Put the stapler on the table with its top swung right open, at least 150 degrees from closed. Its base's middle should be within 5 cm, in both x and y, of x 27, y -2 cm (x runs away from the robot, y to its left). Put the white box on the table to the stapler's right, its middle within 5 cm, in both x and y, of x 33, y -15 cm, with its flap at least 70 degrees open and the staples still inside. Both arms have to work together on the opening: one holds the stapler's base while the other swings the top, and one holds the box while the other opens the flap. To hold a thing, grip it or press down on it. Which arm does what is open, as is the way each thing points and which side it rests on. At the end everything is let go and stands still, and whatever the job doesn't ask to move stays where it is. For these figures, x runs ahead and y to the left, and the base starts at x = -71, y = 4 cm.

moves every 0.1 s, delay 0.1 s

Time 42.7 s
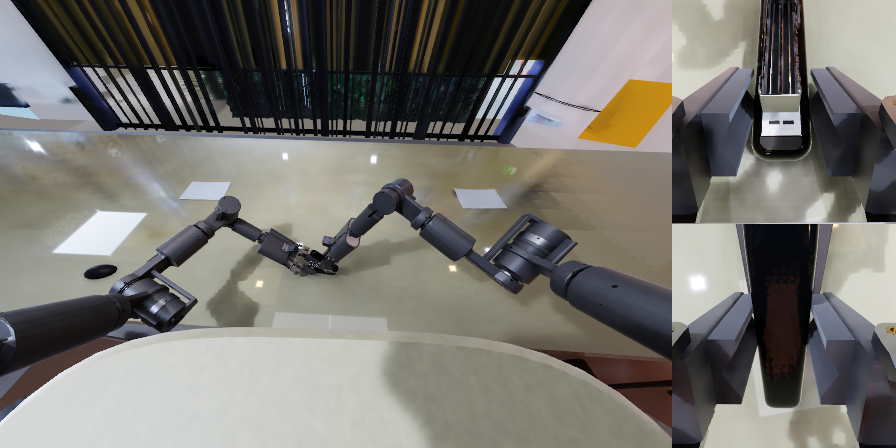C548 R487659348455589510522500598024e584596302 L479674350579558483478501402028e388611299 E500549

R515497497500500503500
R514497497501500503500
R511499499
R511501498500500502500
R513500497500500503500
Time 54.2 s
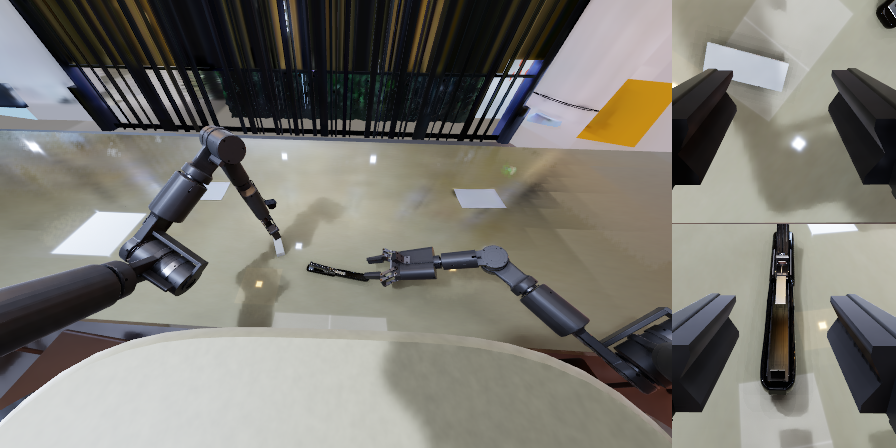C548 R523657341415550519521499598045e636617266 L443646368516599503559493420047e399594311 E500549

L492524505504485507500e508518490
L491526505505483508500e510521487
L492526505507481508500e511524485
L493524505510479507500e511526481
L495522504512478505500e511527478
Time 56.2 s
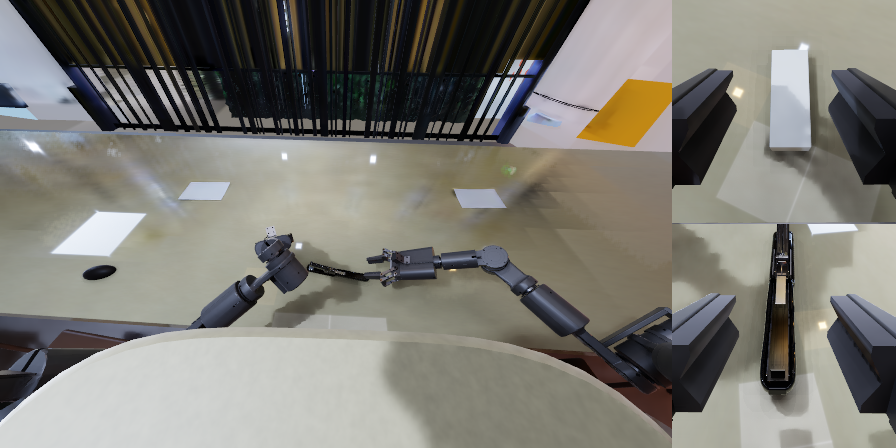C548 R523657341415550519521499598045e636617266 L441659369475574563593501536047e417629274 E500549

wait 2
L501514504e495502499
L501542509e486505496
L499549507500501500500e484506495
L498525502e491503496
L499505500
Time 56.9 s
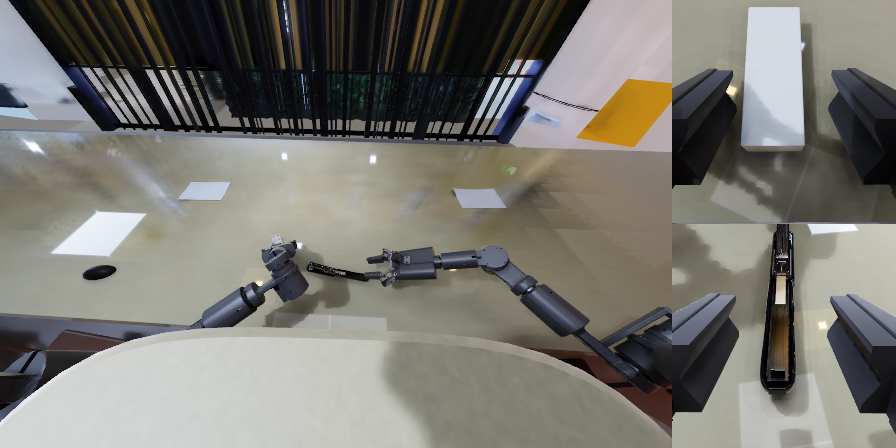C548 R523657341415550519521499598045e636617266 L442673372476574563594500535047e413631273 E500549

hold
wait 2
L500500500500500500495
L500500500500500500495
L500500500500500500493
L500500500500500500493
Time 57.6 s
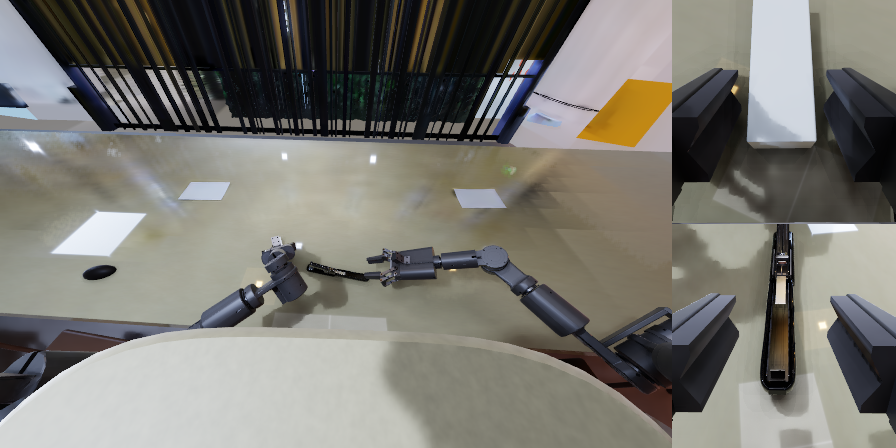C548 R523657341415550519521499598045e636617266 L441674371476574563594501535042e412631272 E500549

L500500500500500500493
L500500500500500500493
L500500500500500500493
L500500500500500500493
L500500500500500500493
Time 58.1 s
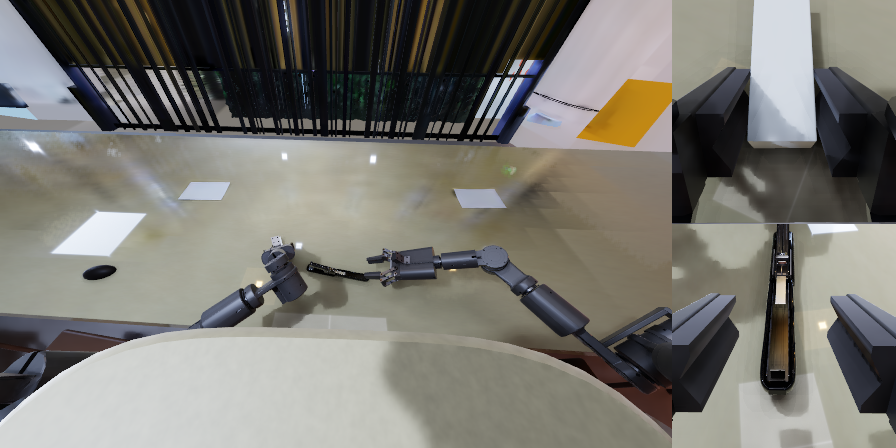C548 R523657341415550519521499598045e636617266 L441674371476574563594501535030e412631272 E500549

L500500500500500500495
L500500500500500500495
L500485500500500500507
L500470500
L500458500
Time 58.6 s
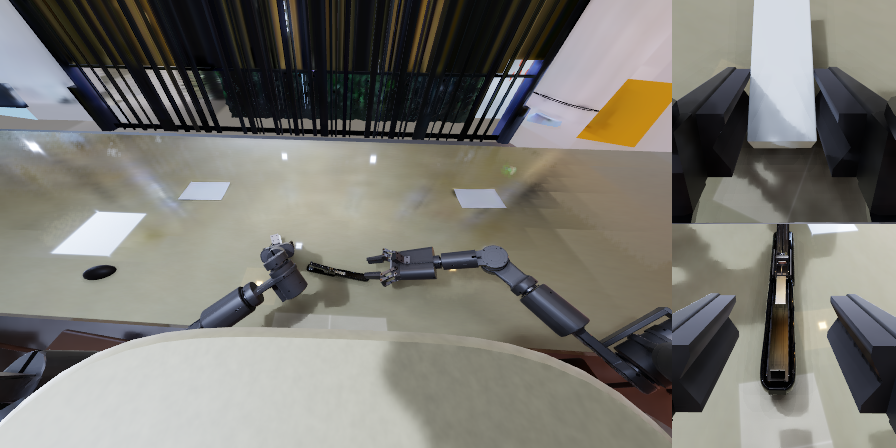C548 R523657341415550519521499598045e636617266 L441670372476574563594501535030e413630273 E500549

L500450500e503486525
L501471501e499490519
L501493501
hold
hold
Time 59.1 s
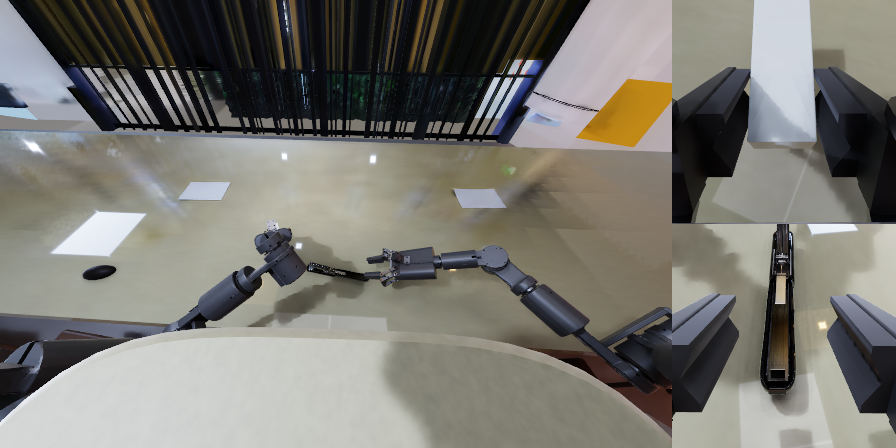C548 R523657341415550519521499598045e636617266 L442654372477573564594500535030e415626280 E500549

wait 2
L503501501499502500500e500499502
L509503504498507501500e498498504
L518507506496513502500e496497506
L527509508495518502500e494496508
L533511508494522501500e492495510
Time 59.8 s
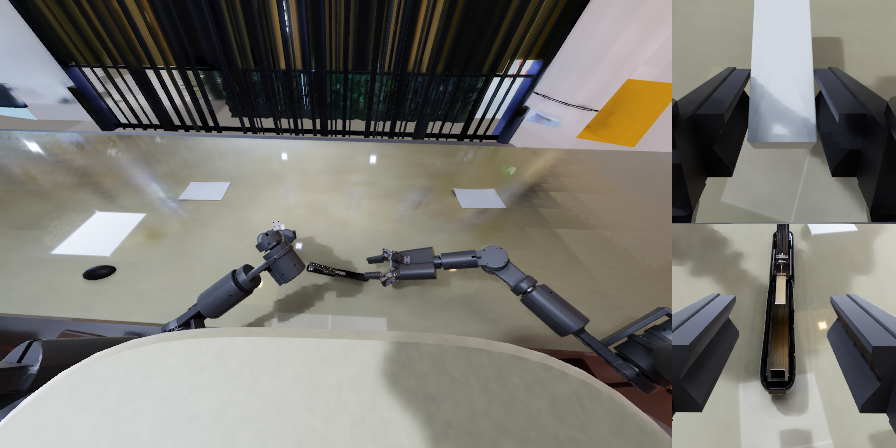C548 R523657341415550519521499598045e636617266 L448657373484576563598503520030e413625282 E500549

L538512506494526501500e490494511
L543511504495529501500e489493513
L547508501496531500500e489491514
L547505498496531499500e488490515
L546502496498530498500e488489515
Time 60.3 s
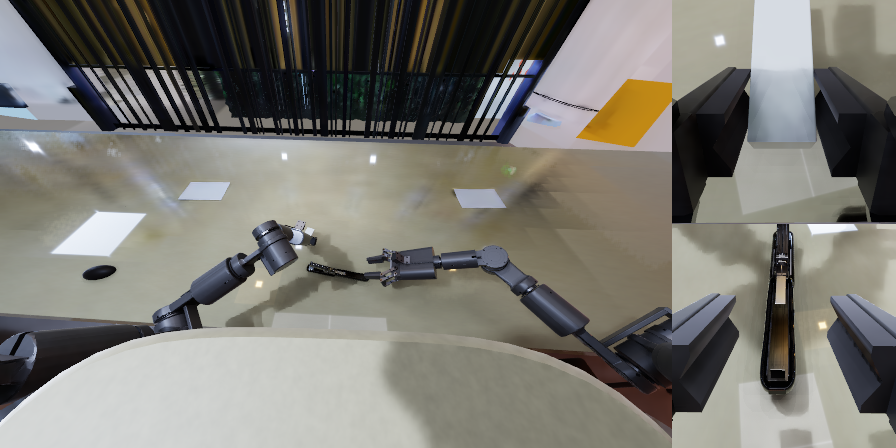C548 R523657341415550519521499598045e636617266 L471663375515582555594506465030e408622288 E500549

L544497494500529496500e488490513
L541493492500527495500e488490512
L537489492502524495500e489489513
L532486492503521494500e489490511
L526486493503517494500e491492509
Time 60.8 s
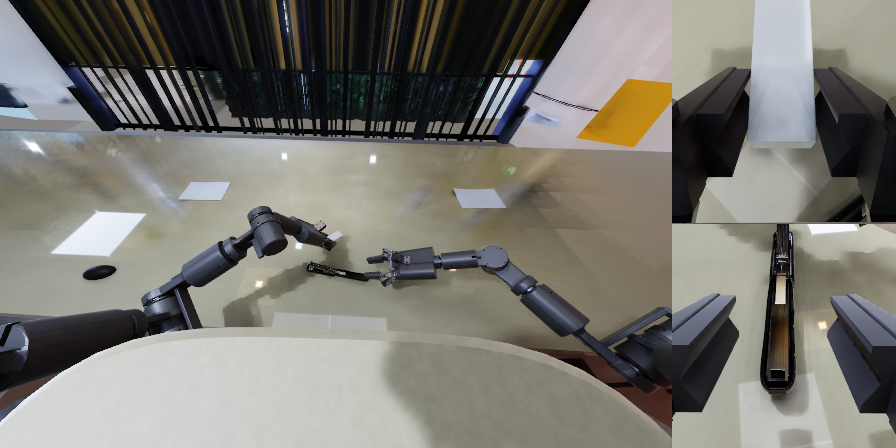C548 R523657341415550519521499598045e636617266 L493660371546579540564501423030e402616295 E500549

L520487495502513495500e493493507
L514490497502509496500e495494505
L508493499502505497500e496497503
L503497499e499499501
hold
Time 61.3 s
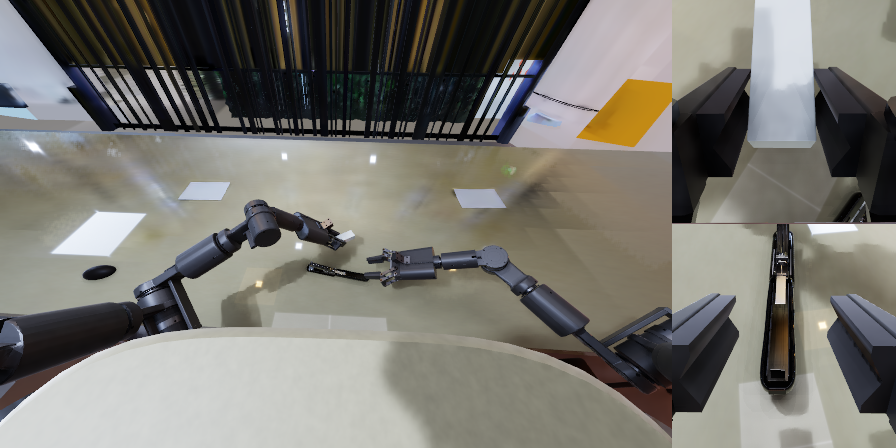C548 R523657341415550519521499598045e636617266 L501655368559574533548501412030e399613298 E500549

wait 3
L501502500499501501500e501499501
L502507499499504502500e502496504
L505513497499507502500e502494505
L507517495499510502500e504492507
L508519494498512503500e506489509
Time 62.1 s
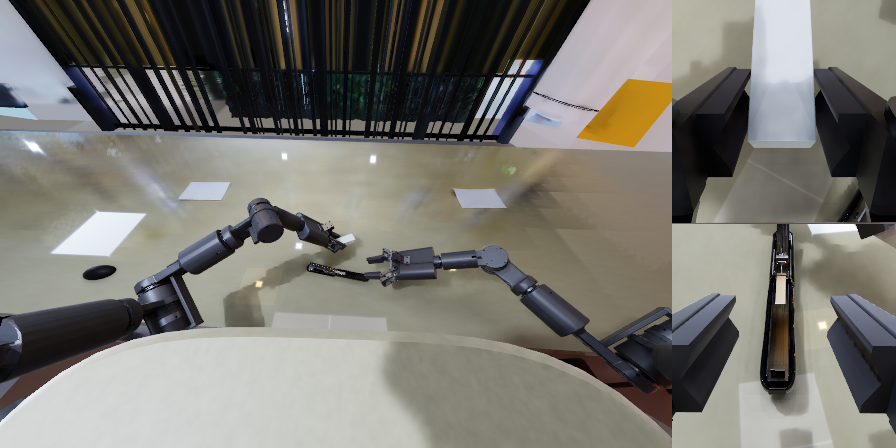C548 R523657341415550519521499598045e636617266 L502659368559576527540501409030e400611300 E500549

L508519495498512502500e509486511
L508517496498513501500e508486511
L507515497498513500500e509484512
L507511499499511498500e508484511
L506508502499509497500e508484510
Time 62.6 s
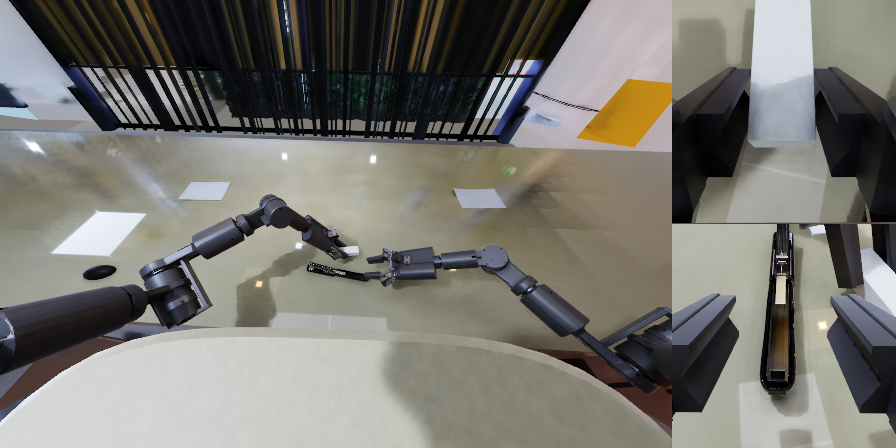C548 R523657341415550519521499598045e636617266 L506670365561579509516500401030e404604306 E500549

L505505503500507497500e508484509
L504502505500505497500e507486508
L502501505501505497500e507488506
L502500504501503498500e505491505
L501500503e503494503
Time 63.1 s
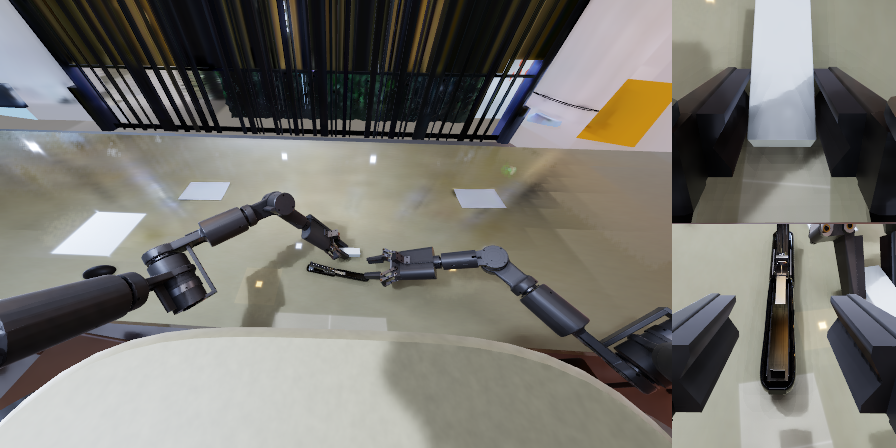C548 R523657341415550519521499598045e636617266 L507672367566576502503500400030e407597310 E500549

L501499501e502498501
hold
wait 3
R500500500500500500495 L500501500
R500500500500500500495 L500503500
R500500500500500500492 L501503500
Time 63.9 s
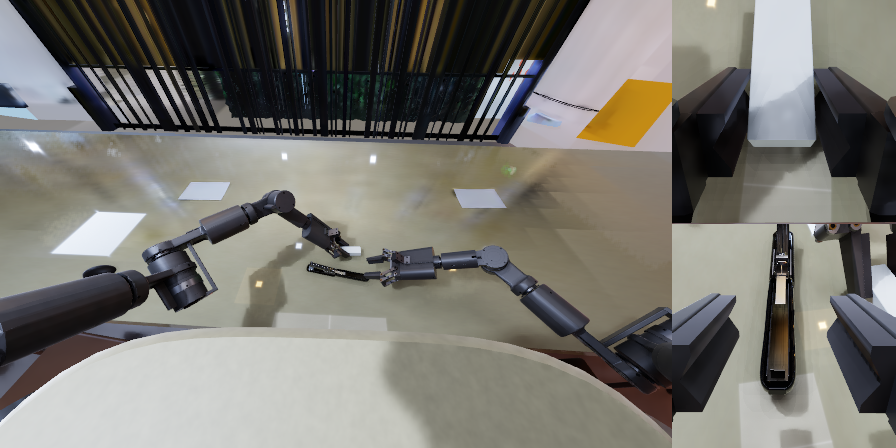C548 R523657341415550519521499598043e636617266 L508672367566575502503500400030e408596311 E500549

R500500500500500500492 L500503501
R500500500500500500492 L500504500
R500500500500500500492 L500504500
R500500500500500500492 L500503500
R500500500500500500492 L500503500
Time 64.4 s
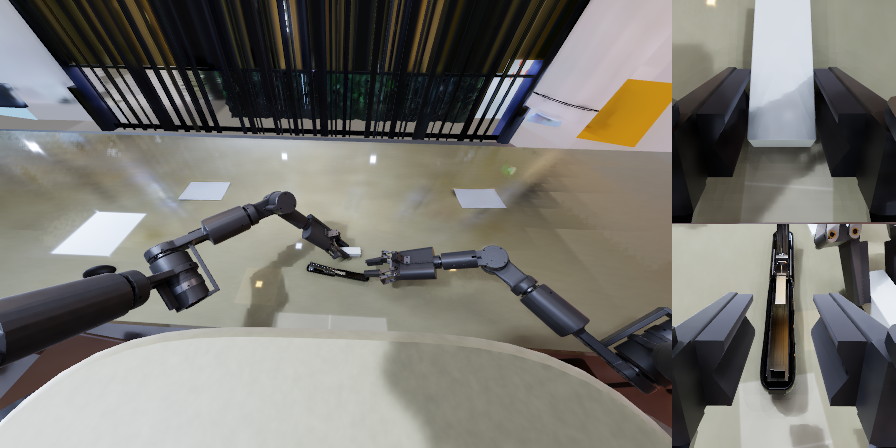C548 R523657341415550519521499598027e636617266 L508674368566575502502501400030e409596310 E500549

R500500500500500500492 L500504500
R500500500500500500492 L500504500
R500500500500500500492 L500504500
R500500500500500500494 L500504500
R500500500500500500495 L500500500
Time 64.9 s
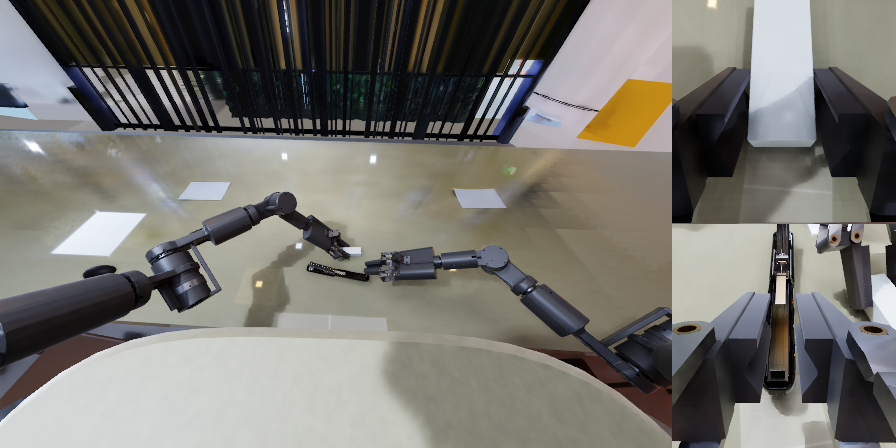C548 R523657341415550519521499598011e636617266 L509674368567574502503500400030e410596310 E500549

R500500500500500500495 L500500500
R500500500500500500495
hold
hold
hold
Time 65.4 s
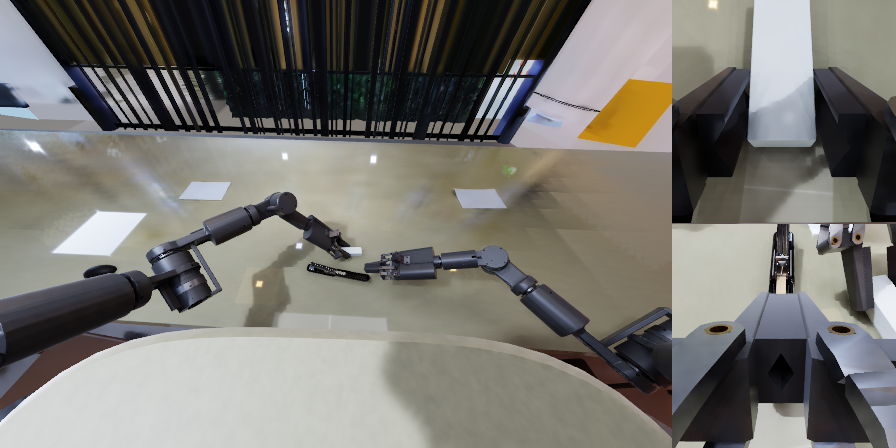C548 R523657341415550519521499598000e635617267 L509674368567574502503500400030e410596310 E500549

R500502504501500499500e497500503
R500507515502499495506e489499513
R500513528503497490500e478497526
R500515537503496487500e469494535
R500515541502495484500e461488542
R500512541501495481500e455481546
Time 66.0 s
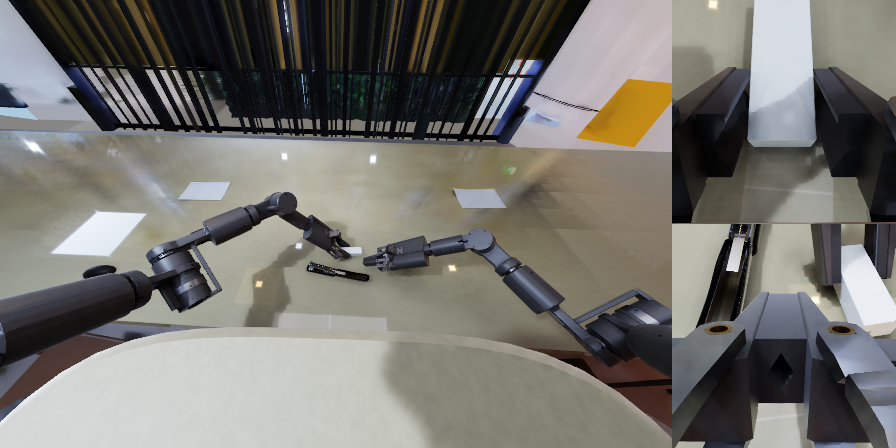C548 R523665353424563516516494599000e625614278 L509674368567574503503501400030e410596310 E500549

R501507536500494479500e451473546
R503501527498494478500e450467543
R504495518496494479500e452462537
R506490509495494480500e455461530
R507487502496495482500e462465521
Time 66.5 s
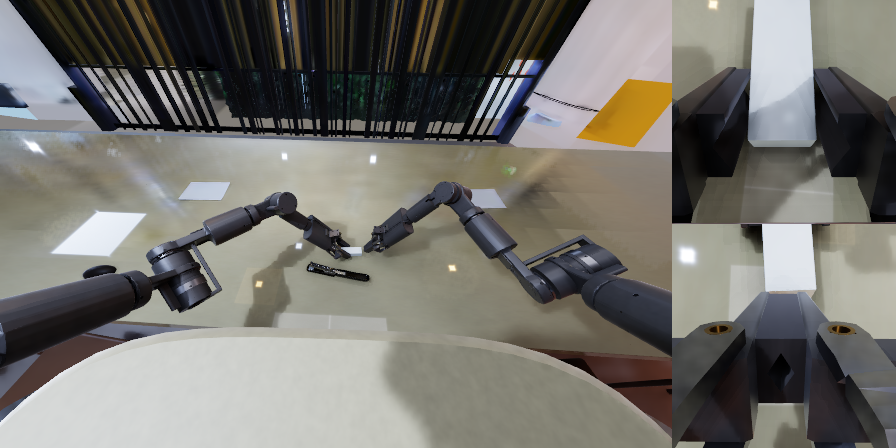C548 R527668368454588505502495600000e601600301 L509674368567574503503501400030e410596310 E500549

R506487498497497487500e472473513
R503491498498498493500e484484507
R501497499499499497500e493493503
hold
hold
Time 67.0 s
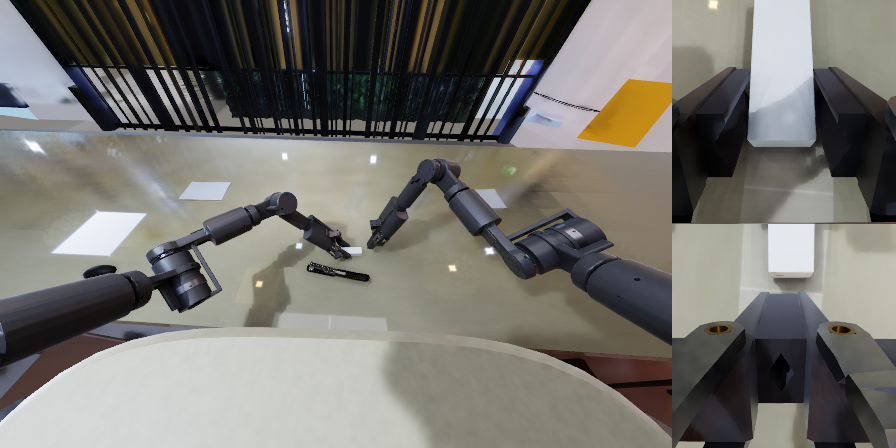C548 R529663368469595500498499600000e589589307 L509674368567574503503501400030e410596310 E500549

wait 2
R495503503e493499500
R483510506e477498499
R473516503e467498496
R476513498e474499496
R489506497e489500498
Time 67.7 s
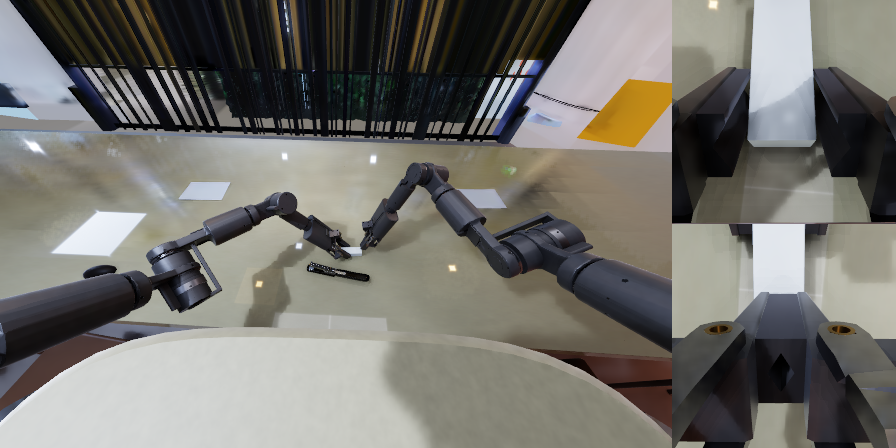C548 R522668369469595499497500600000e581588307 L509674368567574503503501400030e410596310 E500549

R498501499
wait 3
R500501500
R501502500
R501503500
R501503500
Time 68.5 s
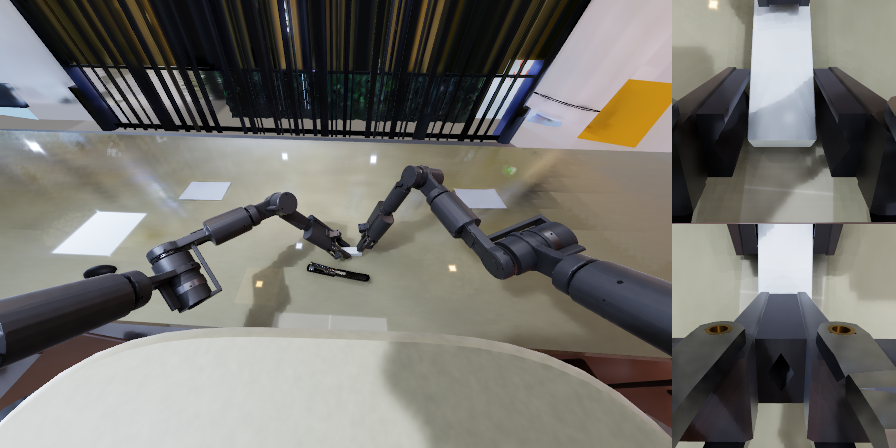C548 R520669368469595499497500600000e579588306 L509674368567574503503501400030e410596310 E500549

R501503500
R501503500
R501503500
R501503500
R502502500
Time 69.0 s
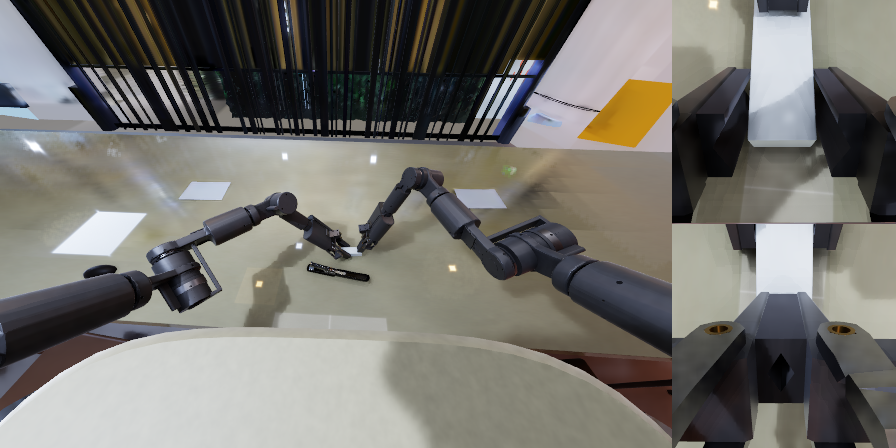C548 R520670368469595499497500600000e579588306 L509674368567574503503501400030e410596310 E500549

R500500500
R500500500
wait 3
R502501500
R503502500
R503502500
R504502500
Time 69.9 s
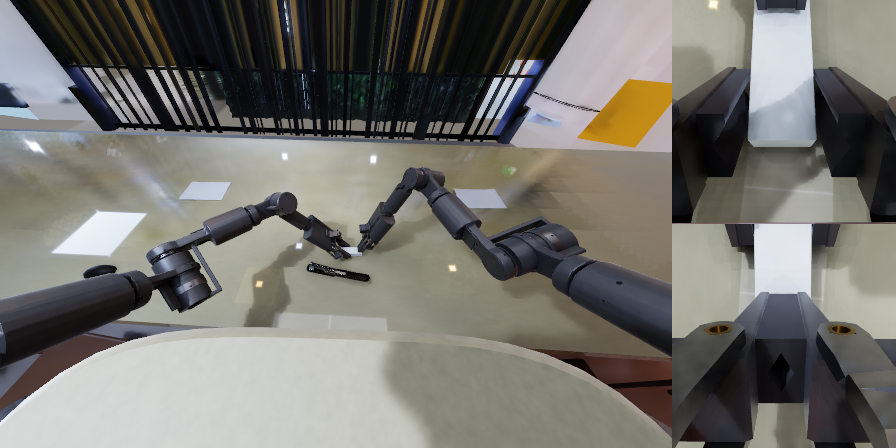C548 R521670369468595499497500600000e579589306 L509674368567574503503501400030e410596310 E500549

R504502500
R504502500
R505502500
R505502500
R505502500
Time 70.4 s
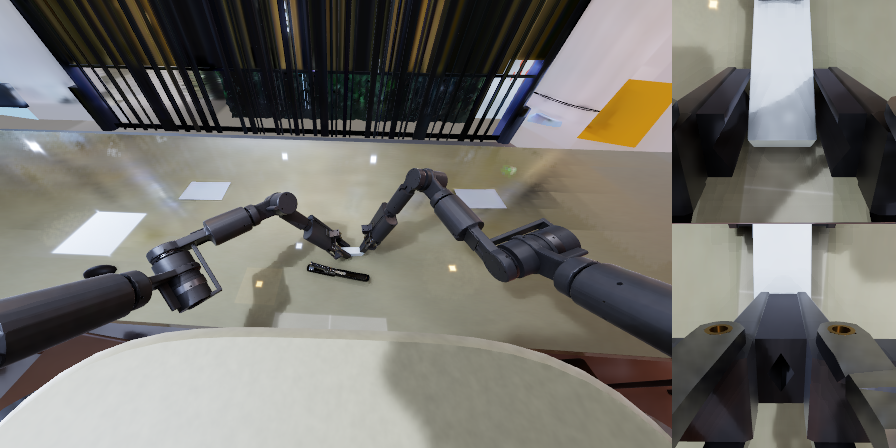C548 R523671369468595500498500600000e581590306 L509674368567574503503501400030e410596310 E500549

R506503500
R506503500
R506503500
R504504500
R502506500
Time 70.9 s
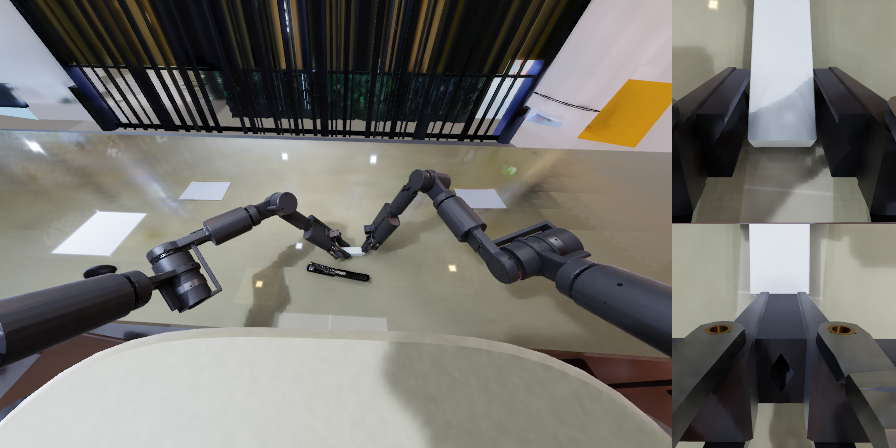C548 R525671369468595500497499600000e583591305 L509674368567574503503501400030e410596310 E500549

R501506500
R500506500
R500506499
R500500500 B500500500
R500500500
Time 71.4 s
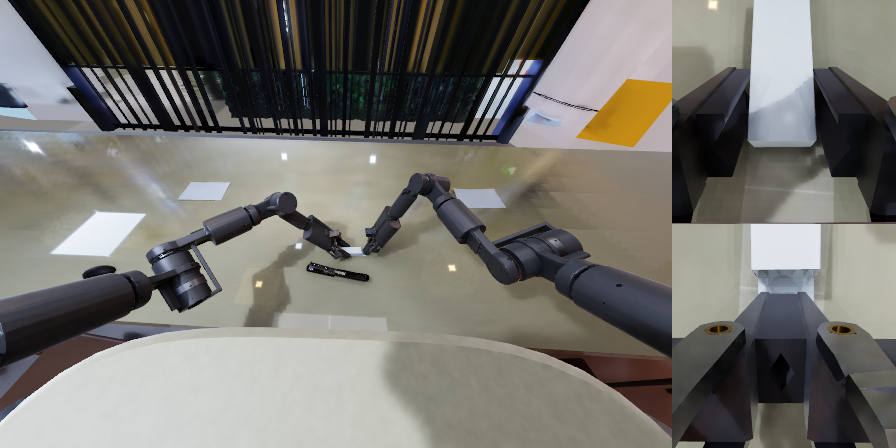C548 R527675369469595499498500600000e583592305 L509674368567574503503501400030e410596310 E500549

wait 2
R500491500
R500482500
R507479501
R515478502
R517478502
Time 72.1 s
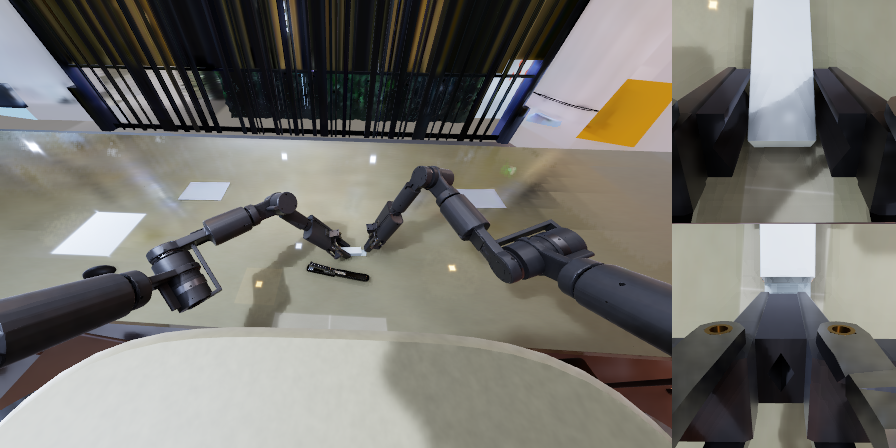C548 R528668368469595499498500600000e585591306 L509674368567574503503501400030e410596310 E500549

R517477502
R510487501
R503498500
hold
hold
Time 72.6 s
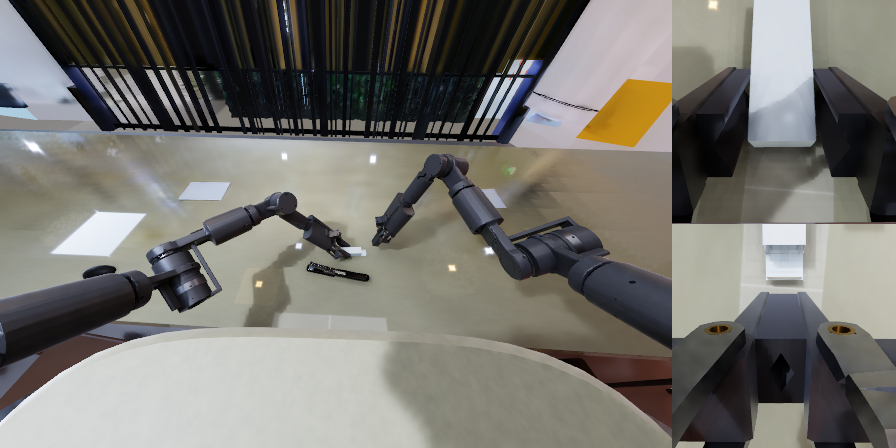C548 R534661369469595499497500600000e589590307 L509674368567574503503501400030e410596310 E500549

hold
L500500500500500500517
L500500500500500500517
L500500500500500500513
hold
hold
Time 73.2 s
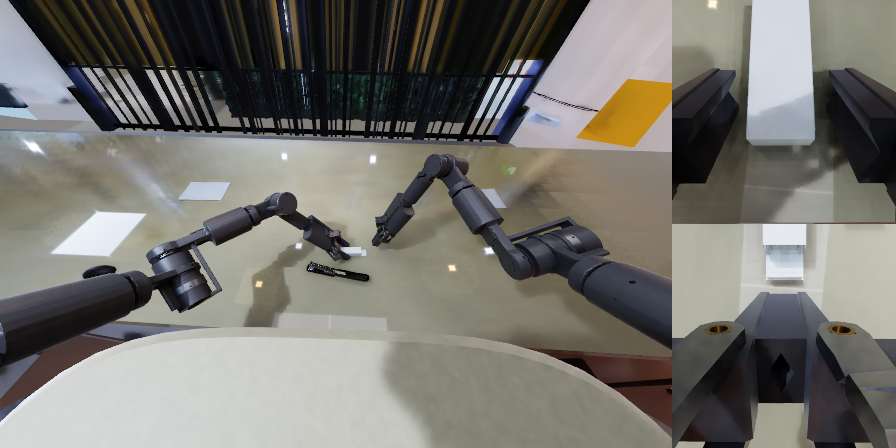C548 R534661369469595499497500600000e589590307 L509675368567574503503501400045e410596310 E500549

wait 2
R502490500 L496487500
R504480500 L492475500
R506471501 L481465500
R507464501 L473457499
R507463501 L470459499
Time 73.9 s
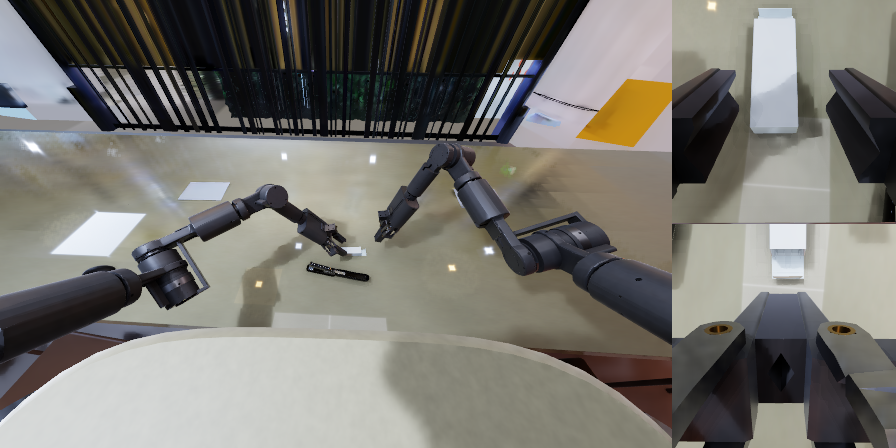C548 R535651368469595499497500600000e591587308 L504663367567575502503500400045e402595311 E500549

R507465501 L470461500e471495500
R504481501 L483478500e486499499
R501495501 L496495500
hold
hold
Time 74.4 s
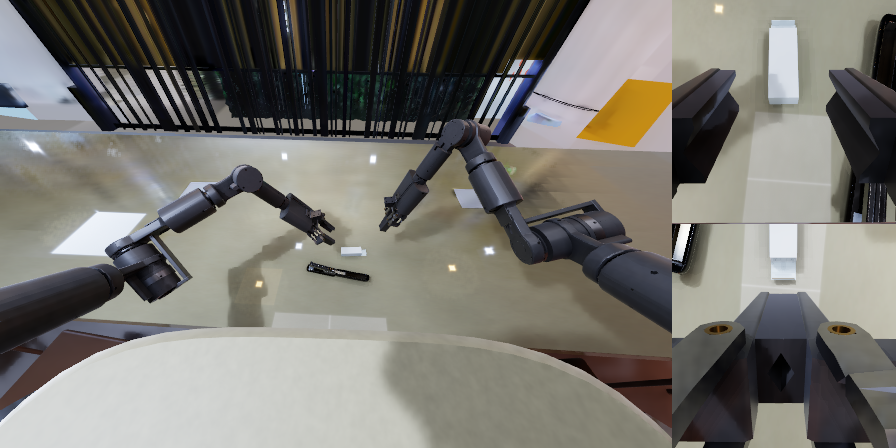C548 R537639369469595500497499600000e592582310 L494649368567574503503501400045e391593312 E500549

hold
hold
hold
hold
hold
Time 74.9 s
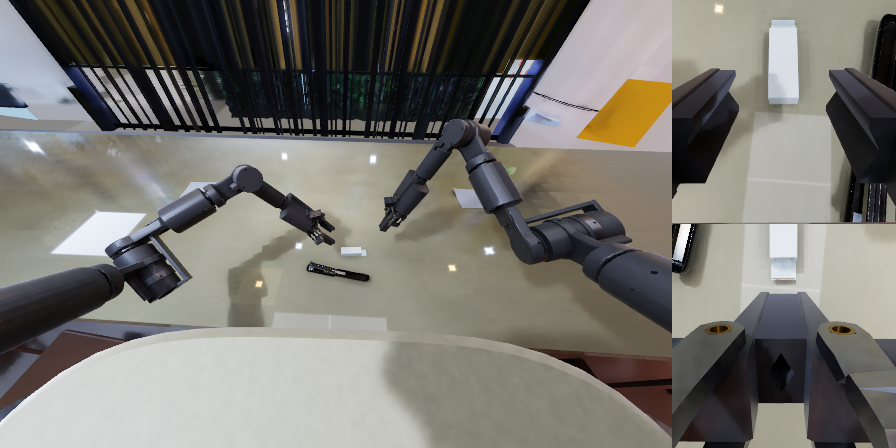C548 R537639369469595500497499600000e592582310 L494649368567574503503501400045e391593312 E500549

hold
hold
hold
hold
hold
